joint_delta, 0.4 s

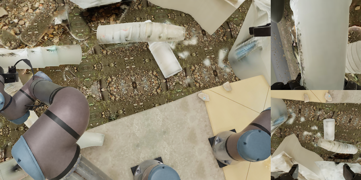R joints -71 -54 -110 -78 83 16, 376 -241 600, 47 2 -88, -3 100 0, 88. L joints 123 -32 85 -193 -116 -51, 697 668 178, 82 2 -57, -55 30 -78, 72. Camera 157 393 1251, 20 -24 -95, -33 -93 16

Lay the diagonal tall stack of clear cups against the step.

L440327717697642490460
